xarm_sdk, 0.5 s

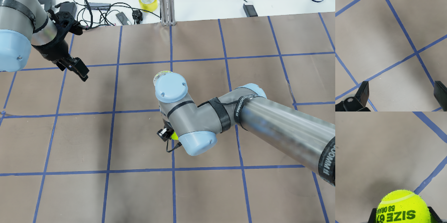R 442 -16 54, 0 0 -100, -68 73 0, 66. L 587 299 233, 0 -1 -100, -49 -87 0, 87. Camera 187 -29 799, 41 5 -91, -2 -100 -6
right.set_servo_cartesian([442.3, -15.8, 53.7, -179.8, 0.0, -137.2])
right.set_gripper_position(638)
left.set_servo_cartesian([587.0, 298.7, 232.7, 179.8, -0.3, -29.6])
left.set_gripper_position(846)

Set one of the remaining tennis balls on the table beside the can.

right.set_servo_cartesian([444.2, -15.9, 51.2, -179.9, -0.1, -137.3])
right.set_gripper_position(250)
left.set_servo_cartesian([586.8, 298.4, 232.9, 179.8, -0.2, -29.6])
left.set_gripper_position(850)
